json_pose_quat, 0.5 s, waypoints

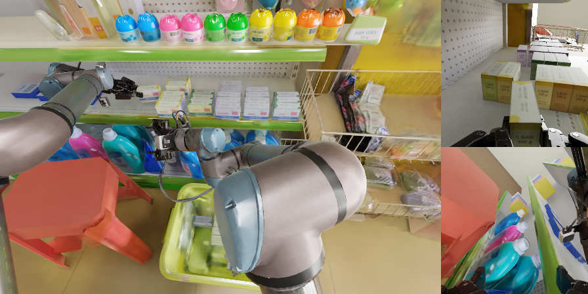R 558 328 543, 28 89 -36, 68 8 73, 87. L 787 426 593, 18 -90 -41, -98 -20 1, 34. Camera 74 -20 1093, 64 10 -76, 10 -99 -5
{"right": {"position": [0.558, 0.328, 0.543], "rotation": [0.104, -0.387, -0.727, -0.558], "gripper": 0.087}, "left": {"position": [0.787, 0.426, 0.593], "rotation": [0.347, 0.650, -0.530, 0.420], "gripper": 0.034}}

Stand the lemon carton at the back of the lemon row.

{"right": {"position": [0.497, 0.231, 0.393], "rotation": [0.208, -0.724, -0.571, -0.328]}, "left": {"position": [0.787, 0.426, 0.595], "rotation": [0.346, 0.650, -0.530, 0.421], "gripper": 0.000}}
